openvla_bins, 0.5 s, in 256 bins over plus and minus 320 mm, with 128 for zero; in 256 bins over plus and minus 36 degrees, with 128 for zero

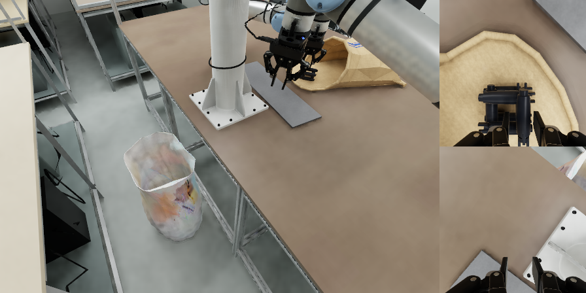R 190 -203 716, -8 64 77, -90 -37 22, 33. L 427 -395 1092, 2 66 75, -92 -28 27, 33. Camera 634, -2 -66 -75

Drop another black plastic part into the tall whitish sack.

128 128 128 128 128 128 96 128 128 128 128 128 128 0
